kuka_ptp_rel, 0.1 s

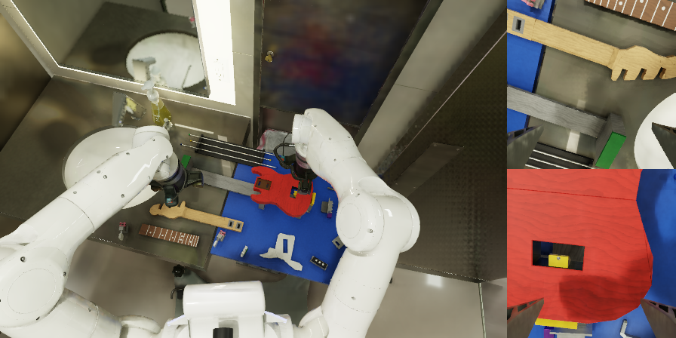R joints -133 76 105 -80 74 24 63, 467 -225 124, -4 -7 -100, 98 -19 -3, 65. L joints -70 -68 65 -103 -21 -46 -46, 425 153 202, 17 -2 -99, -7 100 -3, 85. Camera 40 -39 1083, 44 -2 -90, -2 -100 1

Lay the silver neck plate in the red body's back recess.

R: PTP_REL {A1 2.41, A2 -2.22, A3 -1.13, A4 -3.56, A5 -2.41, A6 -3.39, A7 -0.61}
R: GRIP(57.8)
L: GRIP(85.6)
